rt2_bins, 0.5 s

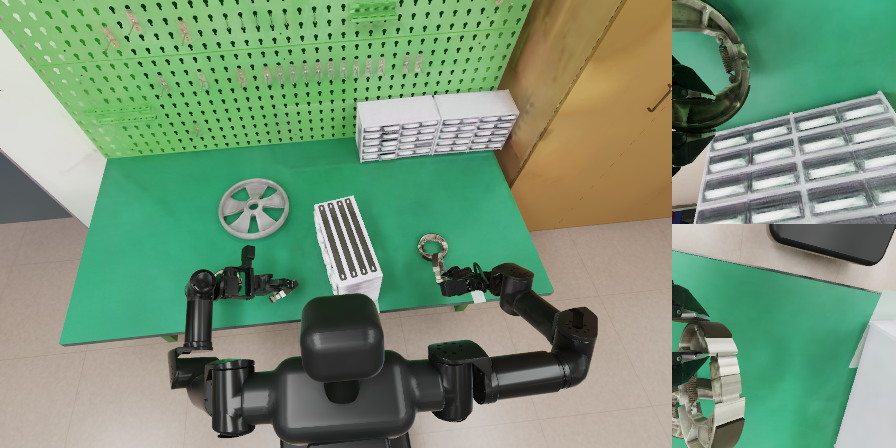R 401 -397 80, 39 36 -85, 88 13 46, 25. L 408 162 108, 15 -78 -61, -10 -62 78, 25. Camera -119 5 1371, 52 -2 -85, -6 -100 -2

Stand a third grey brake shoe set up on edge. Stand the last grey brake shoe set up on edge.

0 111 108 129 180 153 88 254 126 134 135 115 180 154 254
